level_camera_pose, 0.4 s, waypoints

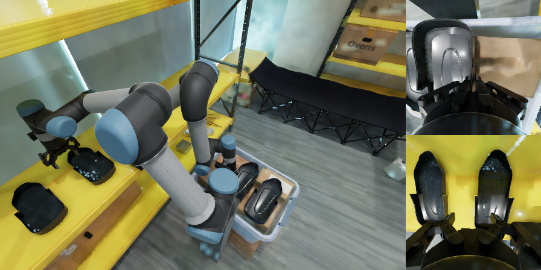R -611 695 506, -4 100 -6, 51 7 86, 85. L 167 1006 616, 13 99 -10, -77 16 61, 9. Camera 848, 0 72 69, 100 0 0
R347674376496600494551507586085 L542752404513599490423516561009

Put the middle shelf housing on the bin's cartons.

R347674376497600495551506586085 L542753404512599490423516562000
